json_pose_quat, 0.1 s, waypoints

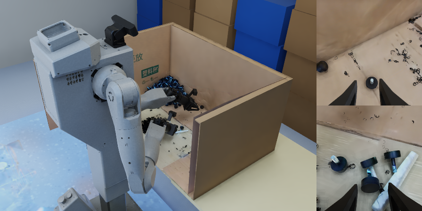R 459 11 16, 73 24 -64, 31 -95 1, 40. L 671 33 79, 71 -43 -56, -52 -85 -1, 29. Camera -571 -1246 1305, 49 67 -56, 81 -59 0
{"right": {"position": [0.459, 0.011, 0.016], "rotation": [0.065, -0.894, -0.145, -0.420], "gripper": 0.040}, "left": {"position": [0.671, 0.033, 0.079], "rotation": [0.124, 0.850, -0.241, 0.452], "gripper": 0.029}}

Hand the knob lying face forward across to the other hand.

{"right": {"position": [0.462, 0.019, 0.012], "rotation": [0.069, -0.894, -0.146, -0.419], "gripper": 0.038}, "left": {"rotation": [0.123, 0.850, -0.240, 0.452], "gripper": 0.030}}
